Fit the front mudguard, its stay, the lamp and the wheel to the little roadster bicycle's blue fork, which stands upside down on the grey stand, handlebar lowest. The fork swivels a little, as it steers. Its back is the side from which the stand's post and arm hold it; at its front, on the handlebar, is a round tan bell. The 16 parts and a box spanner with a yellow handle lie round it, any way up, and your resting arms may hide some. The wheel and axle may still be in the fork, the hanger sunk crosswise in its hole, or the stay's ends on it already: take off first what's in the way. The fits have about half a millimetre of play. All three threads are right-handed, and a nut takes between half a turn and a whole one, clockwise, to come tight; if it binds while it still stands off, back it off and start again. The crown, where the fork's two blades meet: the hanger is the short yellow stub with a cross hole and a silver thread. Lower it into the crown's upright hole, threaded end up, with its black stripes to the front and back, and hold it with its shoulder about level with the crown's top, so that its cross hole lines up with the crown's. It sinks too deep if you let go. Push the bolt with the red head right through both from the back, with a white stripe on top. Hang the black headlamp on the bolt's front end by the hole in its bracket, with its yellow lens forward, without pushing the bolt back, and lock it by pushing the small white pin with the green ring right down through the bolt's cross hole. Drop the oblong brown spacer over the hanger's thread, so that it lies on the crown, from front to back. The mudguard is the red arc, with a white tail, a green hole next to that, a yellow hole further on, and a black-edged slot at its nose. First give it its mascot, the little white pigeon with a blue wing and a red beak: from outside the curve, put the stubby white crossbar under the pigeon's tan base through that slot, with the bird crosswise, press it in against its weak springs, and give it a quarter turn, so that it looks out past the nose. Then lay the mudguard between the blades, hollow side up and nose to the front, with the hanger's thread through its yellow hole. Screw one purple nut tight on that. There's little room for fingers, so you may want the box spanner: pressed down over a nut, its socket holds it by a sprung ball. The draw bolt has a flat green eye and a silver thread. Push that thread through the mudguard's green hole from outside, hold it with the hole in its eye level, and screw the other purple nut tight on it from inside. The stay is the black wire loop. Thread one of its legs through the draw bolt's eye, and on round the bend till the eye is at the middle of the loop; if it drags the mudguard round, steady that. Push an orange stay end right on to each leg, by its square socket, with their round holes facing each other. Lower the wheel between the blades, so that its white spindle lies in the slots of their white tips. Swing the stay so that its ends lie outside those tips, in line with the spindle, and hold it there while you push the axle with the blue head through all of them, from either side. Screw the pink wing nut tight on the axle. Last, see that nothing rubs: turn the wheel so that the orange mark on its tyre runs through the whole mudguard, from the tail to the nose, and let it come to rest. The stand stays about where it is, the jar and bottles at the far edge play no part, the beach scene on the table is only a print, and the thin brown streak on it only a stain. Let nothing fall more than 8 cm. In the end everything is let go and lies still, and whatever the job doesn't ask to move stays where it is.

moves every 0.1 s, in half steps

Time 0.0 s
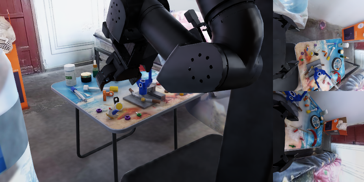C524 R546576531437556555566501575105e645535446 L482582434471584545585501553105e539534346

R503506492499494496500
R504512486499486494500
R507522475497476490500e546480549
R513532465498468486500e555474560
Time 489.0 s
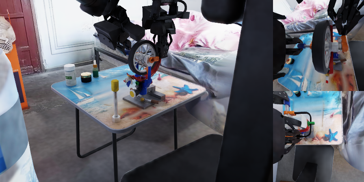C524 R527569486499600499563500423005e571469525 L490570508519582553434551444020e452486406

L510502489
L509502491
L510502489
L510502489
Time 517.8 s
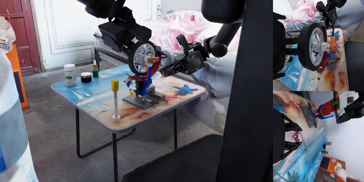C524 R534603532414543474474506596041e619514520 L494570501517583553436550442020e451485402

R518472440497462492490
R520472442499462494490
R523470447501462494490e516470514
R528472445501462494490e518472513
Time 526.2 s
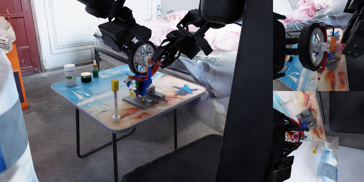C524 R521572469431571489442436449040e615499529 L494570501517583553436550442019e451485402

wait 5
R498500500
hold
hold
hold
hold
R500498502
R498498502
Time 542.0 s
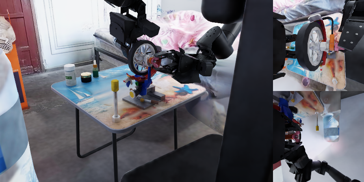C524 R519569469405490470508401506040e623514519 L495571500493595531425516436037e458470424

L497496504478500529500
L497496504476500529500
L495496505476500529500
L495496505478500529500
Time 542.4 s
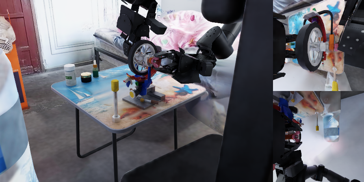C524 R519569469405490470508401506040e623514519 L495571500473595514424488435037e467468436

L495498505478500529500
L496498503478500529500e544524544
L496498503476500529500e543536538
L501502504486500516500
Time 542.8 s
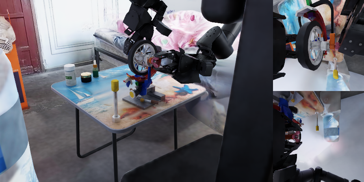C524 R519569469405490470508401506040e623514519 L494571500455589499429463440037e476472444

L503500506
L498498502500500500462
L498498500500500500462
L498498500500500500474
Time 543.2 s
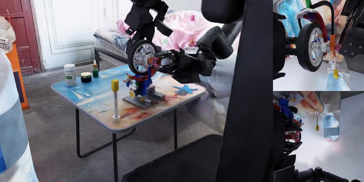C524 R519569469405490470508401506040e623514519 L494571501454589498429462440021e477472445

L500498500502500500480
L500498500502500500480
L500498500500500500480
hold
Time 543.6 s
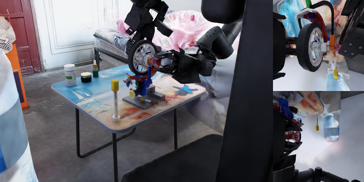C524 R519569469405490470508401506040e623514519 L494571501454589499430462440021e476472445

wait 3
R498500502 L500498502505502493490
R498500502 L502498502512502487490
R498502502 L502496502517502480490e450512455
L502498500522502475490e441518442
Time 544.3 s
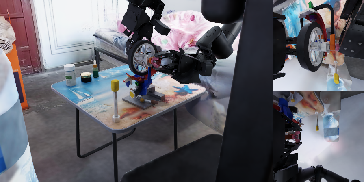C524 R518569469405490470508401506040e623514519 L494571501464593507425476438021e471473439

R497500504 L502498500524500473490
L502498500524500473490
L502498500522500473490
L500498500522500473490
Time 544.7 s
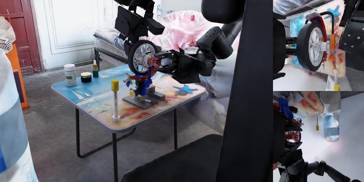C524 R518569469405490470508401507040e623514519 L495571501480596521423498436021e462475429

L500498498522500475490
L500498498522500475490
L500498498522498473490
L500498498522498473490
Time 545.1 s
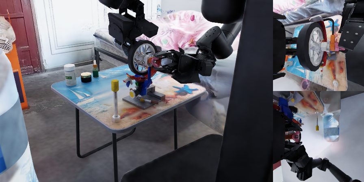C524 R518569469405490469508401507040e623514520 L495571501501593538426526438021e454477416

L500498498522500475490
L500498500522500475490
L500498498522500473490
R498500502 L500498498522500473490e489508458
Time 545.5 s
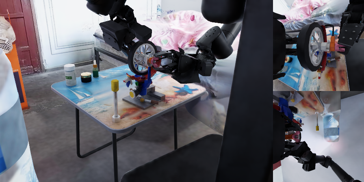C524 R518569469405490469508401506040e623514520 L495571501518584552433549444021e451481405

L500500500522500473490e493508465
L500500500522500475490
L500500500522500475490
L500500500522500473490
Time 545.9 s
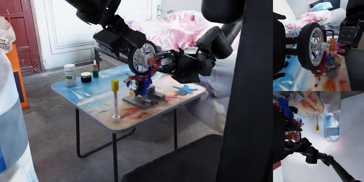C524 R518569469405490469508401506040e623514520 L495570501531571563443567452021e450483399

L500500500522500473490
L498500500522498475490
L498500500522498475490
L500502500522500473490
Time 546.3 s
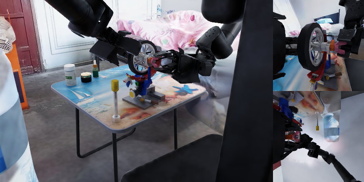C524 R518569469405490470508401506040e623514520 L495570501545551574460585466021e450489395

L500502500522500473490
L498502500522500473490
L498502502522500475490
L498502502522500475490e512526518
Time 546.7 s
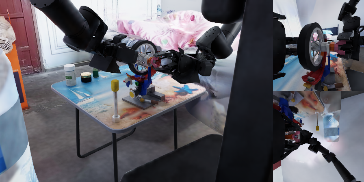C524 R518569469405490470508401506040e623514520 L495570501553528580478596481021e452494395

L500500500500500500490
L500500500500500500490
L500494498505500495490
L500498498504500497490
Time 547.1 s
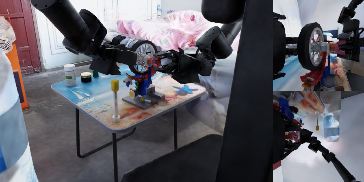C524 R518569469405490470508401506040e623514520 L495570501553526581480596482021e452495396

hold
hold
R502500500 L500500500
L502500502
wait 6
R502500500497500504490 L500500500
R500500500495500505490
R500500500493500509490 L500500500502500498490
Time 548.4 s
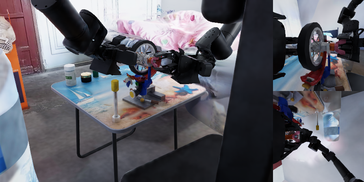C524 R518569469405488470510401508040e622514519 L495570502553526581480596483021e452495396

R500500500500500500490 L500500500500500500490
R500500500500500500490
hold
hold
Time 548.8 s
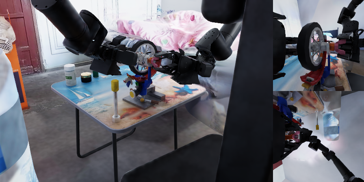C524 R518569469406486470511401509040e622515519 L495570502553526581480596483021e453495396

hold
hold
R500498500500500500516 L500498500502500498516
R500500500500500500516 L500498500502500498516
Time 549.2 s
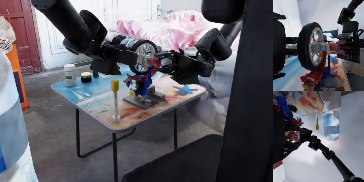C524 R518569469406486470512401509046e622515519 L495569502553525581480597484026e453495396

R500500500500500500514 L500502500500500500514
R500502500500500500505 L500504500500500500505
hold
R500504498
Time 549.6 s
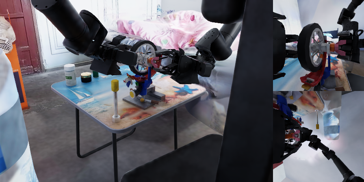C524 R518569470406485470513401509055e622515519 L495570502554524581480597484035e453495396

R500504498
R500504498
R500504498
R500504498
R500504498
R500504498
R500504500
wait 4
L493496489
R504502501 L487494480
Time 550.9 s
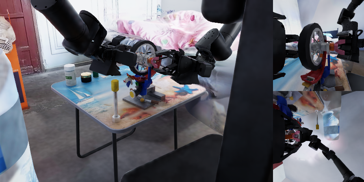C524 R518569469406485470512401509055e622515519 L494570500553524581480597484036e452495395

L488494482
R506502501 L494488485496498499500
R508502503 L496480483492496499500
R508502503 L494474481490494499500
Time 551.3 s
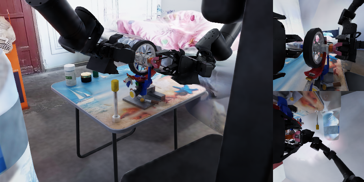C524 R519569470406486470512401509055e622515519 L492567497551528581481596480036e451493391

R508500501 L498474484492494497500
R508500501 L503472490490492497500
R508500501 L508472497488490496500
R508500501 L512466500488490496500
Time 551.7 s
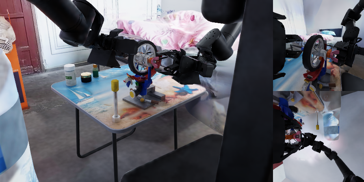C524 R520570470406486470512401509055e623515519 L492563495547533582484594471036e450489385

R508500501 L512466500486490496500
R506500501 L508474501492494497500
R506500501 L510472501492494497500
R506500501 L506474499486490498500
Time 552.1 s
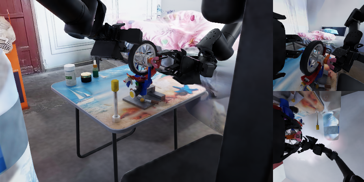C524 R521570470406486470512401509055e624514519 L494559495542540581488591461036e449486382

R508502501 L512464500486490496500
R508502501 L512468500488490496500
R510502501 L514470498486490496500
R510502503 L514470498482488496500
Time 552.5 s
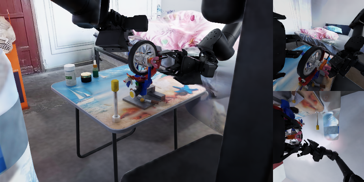C524 R522570471406486470512401509055e624514519 L495554495536548580494587451036e449484379

R510502501 L514466500482486496500
R510502501 L518468498480484495500
R514502504 L521470497476482495500
R510500503 L518476498484490496500e496480512
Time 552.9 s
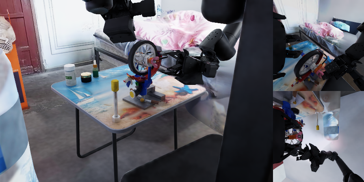C524 R523570471406486470512401509055e625514519 L498549494529559576503578438036e449481380

R510500503 L518478498484490496500e497480522
R512500502 L515488494476482495500
R516500502 L525482495473480494500
R518498502 L525478497473480494500
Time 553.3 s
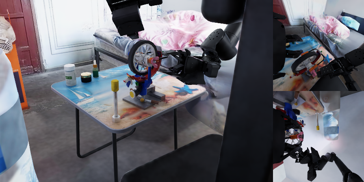C524 R525570472406486470512401509055e626513519 L500548493522569568513567427036e448478385

R518498502 L522476499474482495500
R518496502 L520478499474482495500
R520496503 L520480499473480494500
R520496503 L522480499473480494500
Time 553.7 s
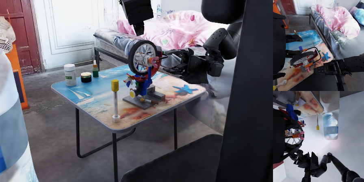C524 R529570472406486470512401509055e629512519 L504544492516583554529548417036e449477399

R518496502 L520486499474480495500
R518496502 L516492498474478495500
R520496503 L516500498473478494500
R518496504 L516504500473478494500e525500570
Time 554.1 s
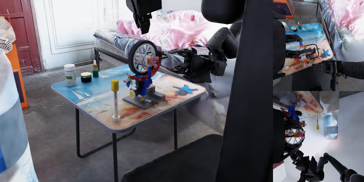C524 R531569473406486470512401509055e631510520 L507544491512591540542532415036e452478411

R512496502 L510502503484488496500e516488543
R510496501 L503504504488490498500
R510496501 L504510499486488498500
R510496501 L510512497486490496500
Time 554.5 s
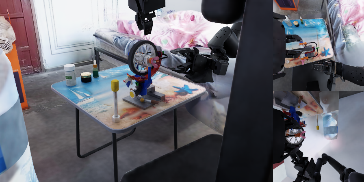C524 R533569473406486470512401509055e632510520 L509545491511595530550521416036e456478419

R508496501 L506510499486490496500e513480526
R506496501 L504508499492494499500e506466517
R506498501 L496504501494494501500
R506496501 L501508496492494499500
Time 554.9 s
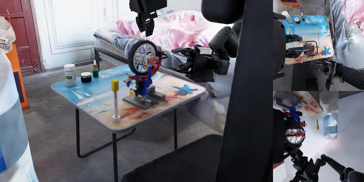C524 R535569474406486470512401509055e633509520 L510547490511596524555514418036e458474423

R506496501 L502510498492494499500
R506496501 L504510497492494499500e508470515
R504498503 L504508497492494499500e508458515
R504498503 L496506499492494501500
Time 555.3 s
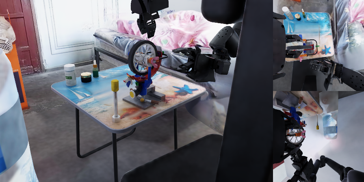C524 R535568474406486470512401509055e634509520 L512549490511597519559509419036e460471426

R504498503 L498506500492496499500
R506498503 L500506498494496499500
R504496501 L500506498e505472507
R504496501 L503506496494496499500e507466509
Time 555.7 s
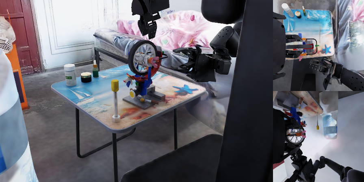C524 R536568474406486470512401509055e634508520 L513550490512598516561506421036e461469428

R504496501 L496506497494494501500
R506498503 L498506500494494499500
R504498503 L502508498492496499500
R504498503 L503508496492496499500e511480512
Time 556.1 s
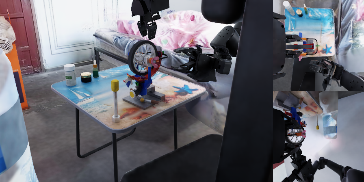C524 R537568474406486470512401509055e635508520 L513551490512598513563503422036e462467430

R504496503 L503508494494496499500e509476509
R504498503 L494504499
L496502497
hold
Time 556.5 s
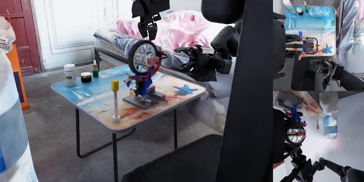C524 R537568474406486470512401509055e635508520 L513552490512599511564501423036e464464431

hold
L500506498
L500510498
L500514498
L500514500
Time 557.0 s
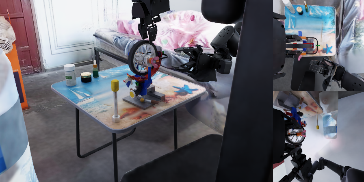C524 R537568474406486470512401509055e635508520 L513554490512599511564501423036e464465431

L500514500
L502512500e503494504
L502510500e503492504
L498506500
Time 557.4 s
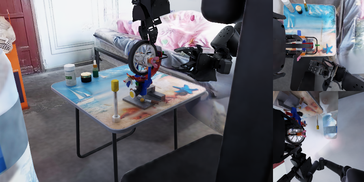C524 R537568474406486470512401509055e635508520 L514556490512599511564501423036e464465432

L498506500
L500508500
L500510500
L500510500
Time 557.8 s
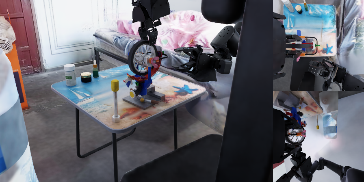C524 R537568474406486470512401509055e635508520 L513557490512599511564501423036e464466432

L500510500
L502510500
L502510500
L500506500
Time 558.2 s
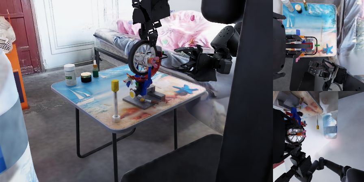C524 R537568474406486470512401509055e635508520 L514558490512599511564501423036e464466433

L500506500498500500484
L500508500498500498484
L500506498498500500482
L498504498500500500490
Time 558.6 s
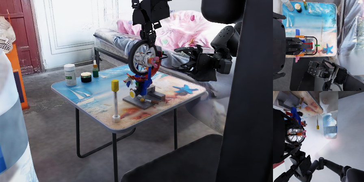C524 R537568474406486470512401509055e635508520 L514559490512599510564500423018e464467433

L500502498500500500494
hold
hold
hold
L500502500500500500506
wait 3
L495498495503500494500
L487494488507500491500
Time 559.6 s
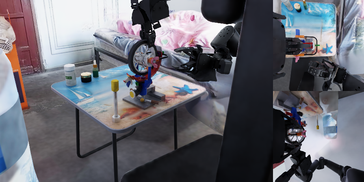C524 R537568474406486470512401509055e635508520 L513559490515598512564500423018e463467430

L482492483512500487500
L478492481512500485500
L477494479512500485500
L484498486507500493500
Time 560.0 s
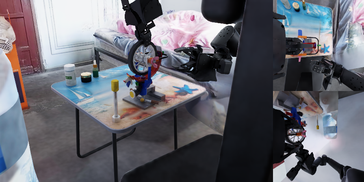C524 R537568474406486470512401509055e635508520 L510557487524595520564500424018e455468417

L484500484507500491500
L480502481510500487500
L475504476510500485500
L484504486507500493500
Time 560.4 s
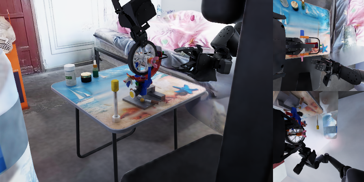C524 R537568474406486470512401509055e635508520 L506557484532591527564500423018e451471406

L484508486507498491500
L482510483510500487500
L477514479510500485500
L484510484505500493500
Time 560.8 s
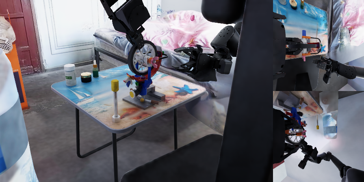C524 R537568474406486470512401509055e635508520 L503558482540586533564500423018e449474396

L486514486507498491500
L484516486510500487500
L480522481510498485500
L486518486505498493500
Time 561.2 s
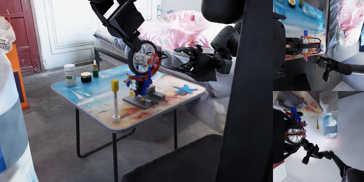C524 R537568474406486470512401509055e635508520 L501560480547579539564500423018e448477387

L488520486505498493500
L489518490507500491500
L487522488506500489500
L487524488505500491500
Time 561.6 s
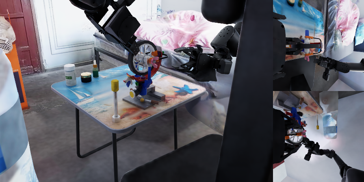C524 R537568474406486470512401509055e635508520 L500562479552574543564500423018e448480382

L489522488505498493500
L491520491503498494500
L493518493503500494500
L495520493503500494500
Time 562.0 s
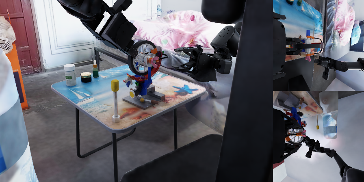C524 R537568474406486470512401509055e635508520 L498565478556569546564500423018e449483379

L495520493503498494500
L495516493503498494500
L495514493503500496500
L495514493503500496500
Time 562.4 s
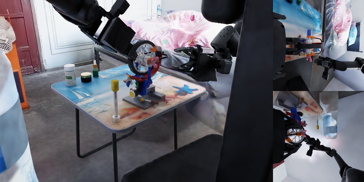C524 R537568474406486470512401509055e635508520 L498567477558566548564500423018e449484378

L495514493
L495516493501500496500
L497514496
L497514496503500496500
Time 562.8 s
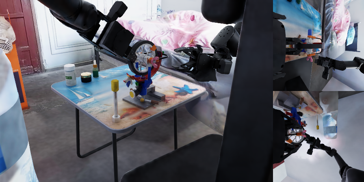C524 R537568474406486470512401509055e635508520 L498569477560563550564500423018e450486378

L497512496
L497514496503500496500
L499514496503500496500
L497514496501500496500
